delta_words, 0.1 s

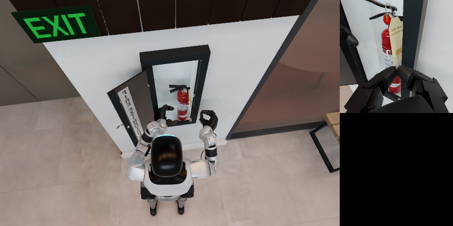R 161 991 547, -57 19 80, 81 1 58, 0, tips -10 85 128, -8 91 124, -48 46 59. L 11 980 532, 81 53 27, -31 0 95, 68, tips 8 43 127, 10 124 136, 45 45 60. Camera 1946, -2 87 48, 100 2 0

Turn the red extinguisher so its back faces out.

R right 0 tipaway 0t500500500 L right 12 away 14 ccw 2 tipleft 1 open 15t501496500i501504500
